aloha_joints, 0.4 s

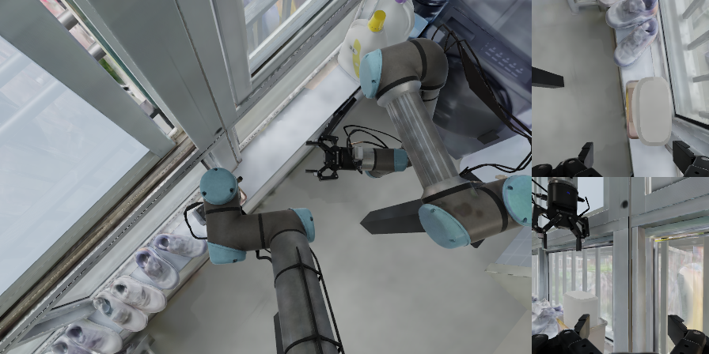R joints 62 5 116 -302 -20 -180, 453 -157 263, 75 66 0, 66 -75 0, 88. L joints 51 -65 112 -136 -89 57, 508 119 366, 1 3 -100, 99 -11 0, 88. Camera 365 119 1364, 12 -13 -98, -72 -69 0
[0.891, -1.134, 1.960, -2.377, -1.545, 0.998, 1.00, 1.078, 0.089, 2.032, -5.266, -0.350, -3.134, 1.00]

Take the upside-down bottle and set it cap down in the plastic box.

[0.886, -1.147, 1.965, -2.370, -1.546, 0.993, 1.00, 1.078, 0.089, 2.032, -5.266, -0.350, -3.134, 1.00]
